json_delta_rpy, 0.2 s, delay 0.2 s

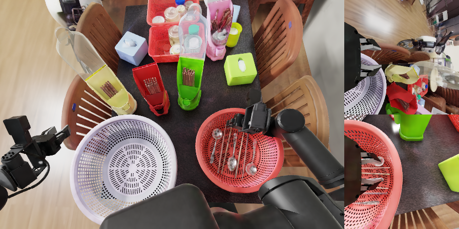R 284 -331 81, 16 14 -98, -54 -81 -20, 47. L 453 323 301, 69 -18 -70, -26 -97 0, 47. Camera 131 -68 937, 34 -2 -94, -32 -94 -10

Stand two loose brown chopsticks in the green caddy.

{"right": {"position": {"x": 4.4, "y": 3.4, "z": -17.3}, "rotation": {"roll": -1.9, "pitch": 1.1, "yaw": 0.1}}, "left": {"grip": 0.43}}
